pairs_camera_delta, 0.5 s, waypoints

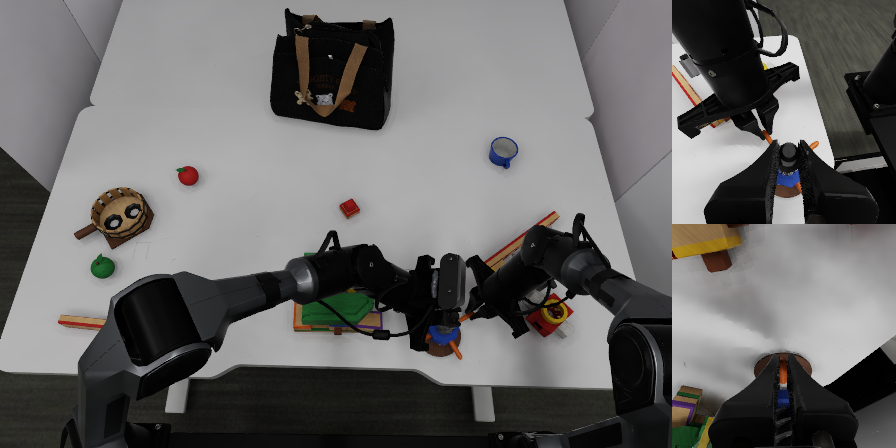R 246 154 815, -25 54 81, 44 80 -40, 7. L 183 145 733, 73 41 55, -17 88 -44, 17. Camera 848, 0 -45 -90

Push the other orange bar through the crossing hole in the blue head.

R: position x=-5 y=+2 z=-2 rotation rx=+0.3 ry=-0.1 rz=+0.8 grip=-7 | L: position x=-9 y=+15 z=+20 rotation rx=-0.5 ry=-2.3 rz=+2.2 grip=-17
